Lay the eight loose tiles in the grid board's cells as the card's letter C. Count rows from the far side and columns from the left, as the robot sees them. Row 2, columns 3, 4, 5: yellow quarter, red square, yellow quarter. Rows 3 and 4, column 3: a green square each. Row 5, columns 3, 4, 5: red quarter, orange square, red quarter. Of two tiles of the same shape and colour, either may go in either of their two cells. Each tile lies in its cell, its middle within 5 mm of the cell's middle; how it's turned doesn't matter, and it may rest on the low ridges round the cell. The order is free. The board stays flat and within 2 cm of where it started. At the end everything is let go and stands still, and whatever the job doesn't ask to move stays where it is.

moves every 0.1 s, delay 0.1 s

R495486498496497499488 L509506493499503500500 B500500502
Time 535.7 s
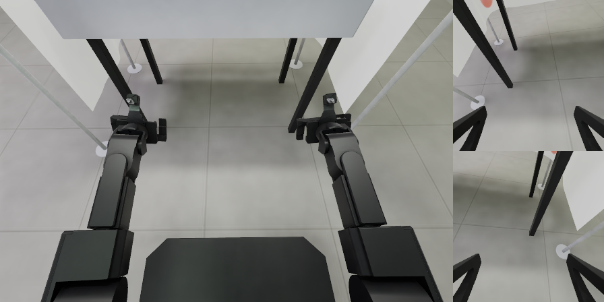C561 R572625354506552585599485502099e582604236 L438624352490551586599514503099e435603233

R490474495491494497488 L518513486499505500500
R487457500494492497494 L524516482498506500500
R489451503495492496489 L525519479497507500500
R490453502494492496489 L527515482498507500500
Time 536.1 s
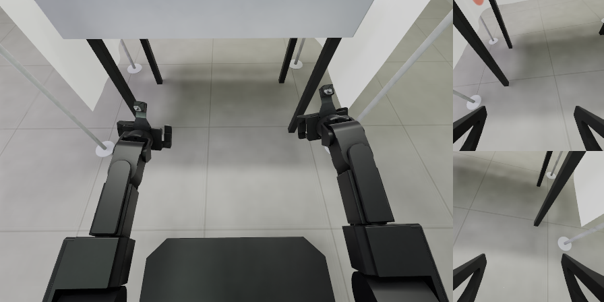C561 R568618351501564576598483512084e584603239 L443628348495552585599515497099e435603230

R487457500495492497494 L527514483499506499500
R488458499494492496489 L528514482499506499500
R487458498493492497489 L529516481498507499500
R489457501495493496494 L529515481498507499500
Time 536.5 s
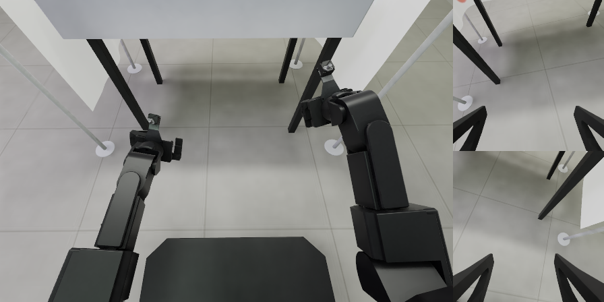C561 R563605349496575566595482525066e587600248 L452633342502554584598516488099e436604225

R488458500494492496489 L527515482498506499500
R487459498493491497488 L529515481498506499500
R489459500494493496494 L528515481498506499500
R496461498494492491500e602392562 L529516481498507498500
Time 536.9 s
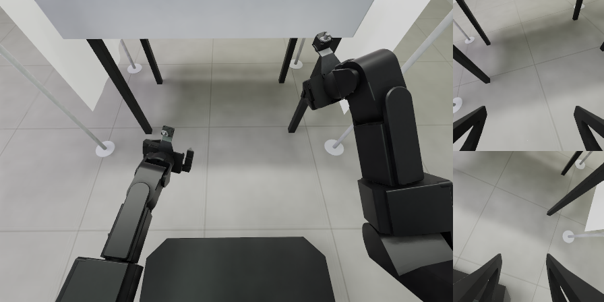C561 R555590347489583555592488537051e595590262 L461639336509556582596516479099e437604221

R501463495492490488500e575385559 L528517481498507499500
R494464495493490490500 L527517481498506500500
R486466495493490493500 L528520479497506499500
R485469492490490495500e506424532 L528521478496507499500
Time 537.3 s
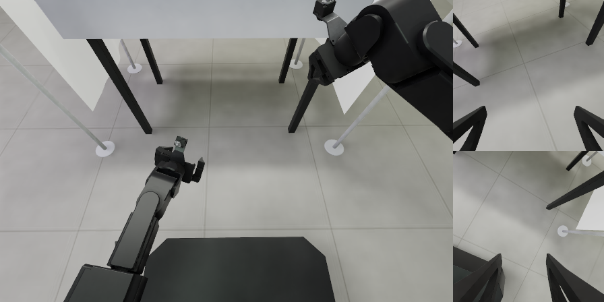C561 R553575346491590543586485549051e621551283 L470643330516556581594516470099e438604219

R494466496492493494500e504425525 L526520479496506499500
R499462500494494493500 L526519480497506499500
R494467496491493494500 L528519479497506499500
R492470498491494495500 L528520479496506499500
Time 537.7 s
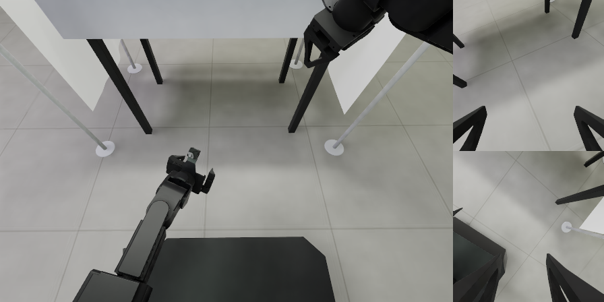C561 R547562342491596528577489562051e621524294 L479649324523559578591515462099e439604217

R494466503492495495500 L528520478496507499500
R490467501491494496500e482439508 L528519479497507499500
R491469503493495495500e480444506 L525518480497505500500
R497479505497499495500 L519514485497503499500
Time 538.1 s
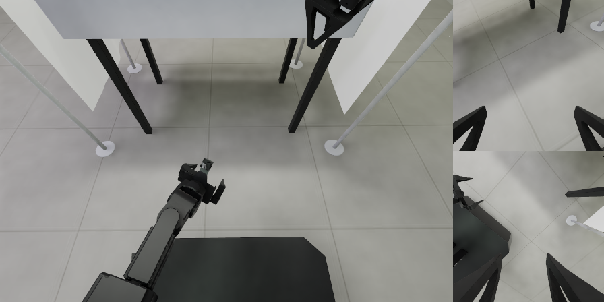C561 R543549339494599514570495572051e616502297 L488655318530561574587514453099e441604216

R497486503496499497500 L517511487498503498500
R495490499493497498500 L514510488498503499500
R496483503496498498500e486469500 L515511487498503500500
R496482505498499498500e487471499 L514509488498503499500
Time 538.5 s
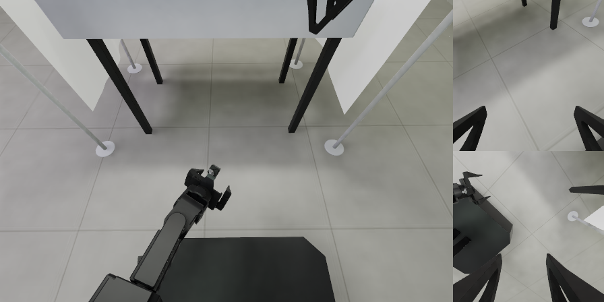C561 R541543338496600506566498575051e612491297 L493658315533562571585514449099e442605215

R499488504498500497500 L514508489498502499500
R498493502497500498500 L511507491
R497494502e489481499 L512507491498502499500
R497491503498500499500e488477497 L511507491
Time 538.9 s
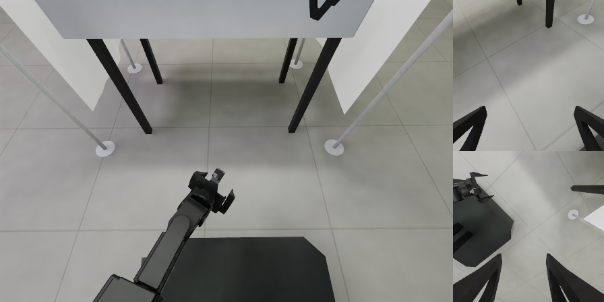C561 R540539338498600502564500577051e609484296 L496660313534562570584513447099e443605215

R499489503499499498500 L509506492
R498492503499500499500 L509505493499501499500
R500497502e492488498 L509504493
R499498503e492488498 L506504494
